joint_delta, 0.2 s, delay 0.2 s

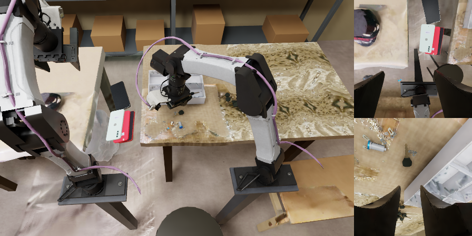R joints 47 119 100 -67 -2 -74, 299 -19 78, 3 8 -100, 85 51 7, 34. L joints 11 86 111 -87 4 9, 278 349 304, 47 2 -88, 2 -100 -1, 87. Camera -240 40 777, 55 -4 -83, -6 -100 1

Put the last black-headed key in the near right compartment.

R510557515496519515501
